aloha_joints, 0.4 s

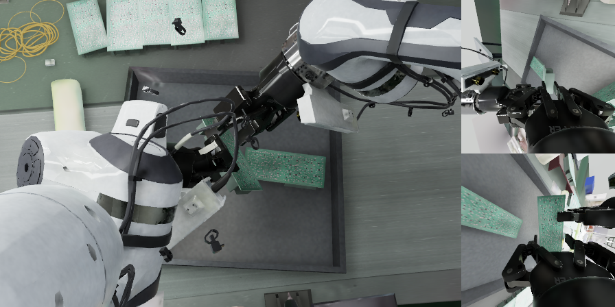R joints -30 49 50 -104 15 130 -22, 575 -12 121, -25 70 -67, -22 63 74, 72. L joints -42 16 16 -131 -93 149 33, 516 -3 128, 23 -63 -74, -25 70 -67, 24. Camera 148 37 959, 43 -6 -90, -13 -99 0
[-0.731, 0.277, 0.284, -2.286, -1.615, 2.595, 0.579, 0.27, -0.530, 0.851, 0.880, -1.809, 0.267, 2.273, -0.378, 0.82]

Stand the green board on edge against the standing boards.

[-0.765, 0.245, 0.315, -2.307, -1.246, 2.647, 0.357, 0.00, -0.493, 0.786, 0.850, -1.755, 0.143, 2.173, -0.426, 0.82]
